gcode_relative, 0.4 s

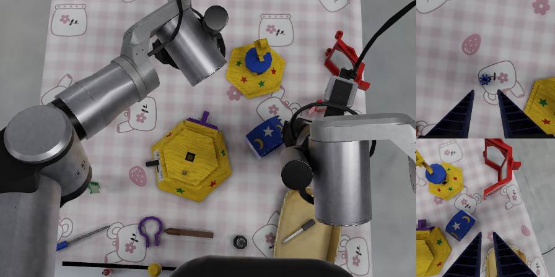R 347 -168 159, 41 -12 -91, -29 -96 0, 21. L 547 69 45, 38 5 -92, 13 -99 0, 40. Camera 162 15 968, 21 1 -98, 3 -100 0

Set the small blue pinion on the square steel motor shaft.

T1 G91 G1 X0.0 Y0.0 Z0.0 A0.0 B0.0 C0.0 S21.6
T2 G91 G1 X6.8 Y1.7 Z-16.5 A0.0 B0.0 C0.0 S40.3
